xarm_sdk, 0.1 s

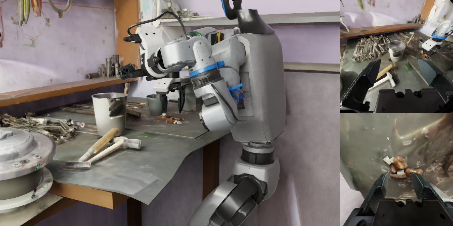R 252 -22 42, -2 -1 -100, 99 15 -2, 47. L 166 269 191, 88 -39 -27, -39 -92 7, 82. Camera -367 951 272, 53 -82 -21, -84 -54 -1
right.set_servo_cartesian([252.1, -21.6, 41.8, -179.0, 0.3, 98.4])
right.set_gripper_position(494)
left.set_servo_cartesian([165.5, 269.0, 190.8, 166.3, -73.6, -9.8])
left.set_gripper_position(848)

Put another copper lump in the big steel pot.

right.set_servo_cartesian([252.2, -21.3, 38.6, -179.1, 0.2, 98.7])
right.set_gripper_position(501)
left.set_servo_cartesian([165.5, 269.0, 190.9, 166.5, -73.6, -10.0])
left.set_gripper_position(850)
